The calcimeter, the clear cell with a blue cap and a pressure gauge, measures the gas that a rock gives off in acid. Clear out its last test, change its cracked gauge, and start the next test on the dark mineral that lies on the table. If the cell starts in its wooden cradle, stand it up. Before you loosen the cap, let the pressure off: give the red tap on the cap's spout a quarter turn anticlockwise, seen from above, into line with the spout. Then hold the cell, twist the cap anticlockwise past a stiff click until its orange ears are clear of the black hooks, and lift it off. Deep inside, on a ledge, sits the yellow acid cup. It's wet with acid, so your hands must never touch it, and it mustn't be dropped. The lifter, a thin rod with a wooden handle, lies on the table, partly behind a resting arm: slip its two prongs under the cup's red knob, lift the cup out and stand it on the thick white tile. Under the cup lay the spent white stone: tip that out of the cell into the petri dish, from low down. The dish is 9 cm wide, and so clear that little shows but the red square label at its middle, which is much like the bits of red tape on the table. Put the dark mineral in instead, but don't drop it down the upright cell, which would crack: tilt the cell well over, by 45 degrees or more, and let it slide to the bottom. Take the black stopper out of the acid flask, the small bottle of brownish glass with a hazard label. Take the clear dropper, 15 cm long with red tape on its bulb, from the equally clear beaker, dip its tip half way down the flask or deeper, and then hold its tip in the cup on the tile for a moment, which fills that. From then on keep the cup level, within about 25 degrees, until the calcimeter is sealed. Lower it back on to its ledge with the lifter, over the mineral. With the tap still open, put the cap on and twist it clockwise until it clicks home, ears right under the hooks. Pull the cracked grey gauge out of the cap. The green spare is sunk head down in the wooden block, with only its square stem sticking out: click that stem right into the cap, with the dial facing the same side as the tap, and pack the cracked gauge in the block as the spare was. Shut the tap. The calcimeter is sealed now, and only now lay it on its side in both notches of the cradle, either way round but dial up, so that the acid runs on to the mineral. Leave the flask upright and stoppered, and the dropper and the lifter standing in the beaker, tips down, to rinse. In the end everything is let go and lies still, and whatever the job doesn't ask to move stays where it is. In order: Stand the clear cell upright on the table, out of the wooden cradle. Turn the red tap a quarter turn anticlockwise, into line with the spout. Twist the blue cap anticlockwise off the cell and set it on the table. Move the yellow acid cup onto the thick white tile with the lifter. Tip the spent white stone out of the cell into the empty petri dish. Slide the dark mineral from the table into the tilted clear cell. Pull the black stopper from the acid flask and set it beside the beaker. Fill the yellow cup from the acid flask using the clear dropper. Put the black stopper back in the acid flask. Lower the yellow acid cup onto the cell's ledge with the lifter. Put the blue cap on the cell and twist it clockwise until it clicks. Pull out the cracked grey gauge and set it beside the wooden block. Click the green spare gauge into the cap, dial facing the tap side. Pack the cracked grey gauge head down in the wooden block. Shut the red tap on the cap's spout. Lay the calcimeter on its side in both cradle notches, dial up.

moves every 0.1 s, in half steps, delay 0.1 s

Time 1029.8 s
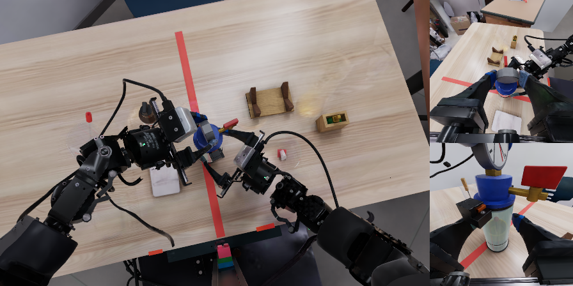C578 R495671289418507556556499583060e562627234 L500648289581546537541501409042e434610224

hold
hold
L498492501
L498482501
L500474500
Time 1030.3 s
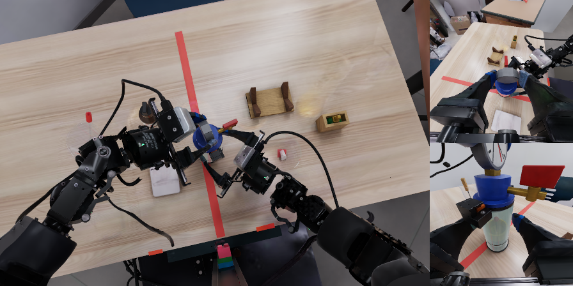C578 R495671289418507556556499583060e562627234 L499648289581546537541500409042e433610224

L503468501e484474509
L505456503e481466513
L505452503
L504468501
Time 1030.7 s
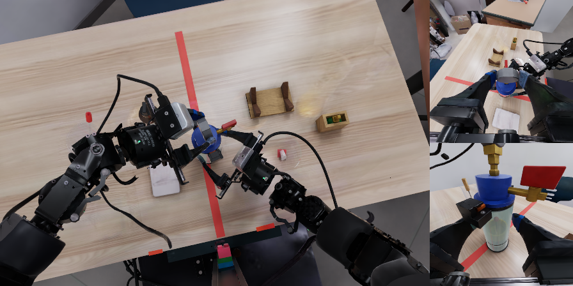C578 R494671289417507556556499583060e562627234 L499642289581546537542500409042e431606225

L504486501
L503496501
L503496501
L503496501
L503496501
L503496501
L503496501
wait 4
R500500500500500500524 L509494501481490494490
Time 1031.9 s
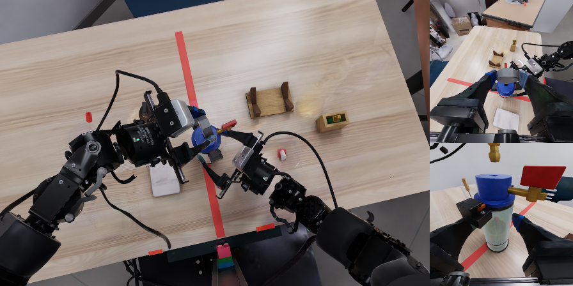C578 R494671289417507556556499583060e562627234 L499640289581546537541501409042e430604226

R500500500500500500524 L518488504461480485490
R500500500500500500521 L523484505456478481490
L525482506458478480490
L521482508458476482490
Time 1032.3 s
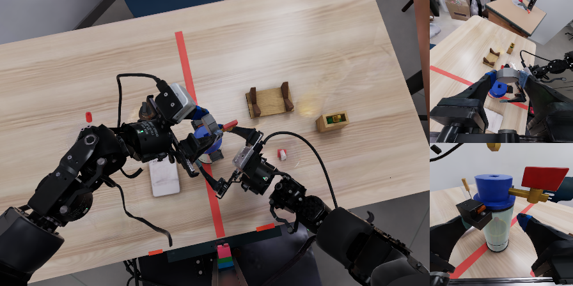C578 R494671289417507556556499583082e562627234 L502638290580548536552473419042e431605227

L524482509458476480490
R538492475506500498500 L524482509456476481490
R576486449510500499500 L523482507456476481490e548564492
R582474441531504492489 L525482506456476477490
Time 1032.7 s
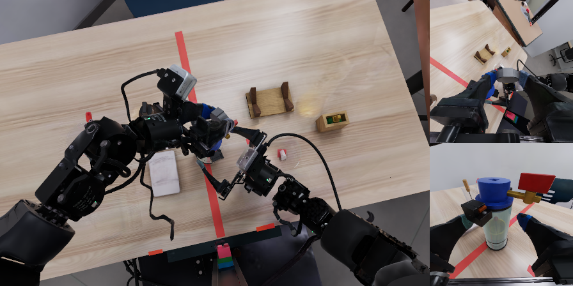C578 R499670287418506557557497582082e565626232 L506635292580550535560444443042e435608229

R556456448551506489489 L525482506456474475490
R532438464560506491483 L524484509454474477490
R531438479560506491489 L524482509454474477490
R532438496560504491487 L526486508454476477490
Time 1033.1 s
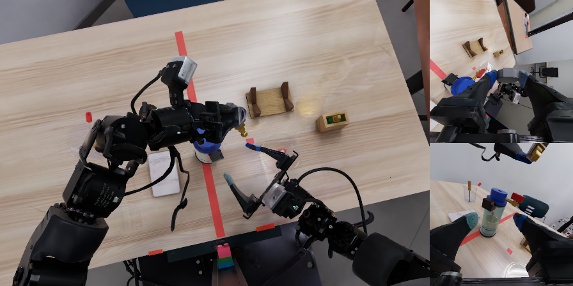C578 R511662279421491560559465573065e575623224 L511631293581549533557422475042e445619229

R528436503560504491492 L524486509454476477490
R527434510562504490489 L515492506472486486490
R525434513562504490492 L504498501492496494490
R526438515561504488489e503498497 L498504501e527514493
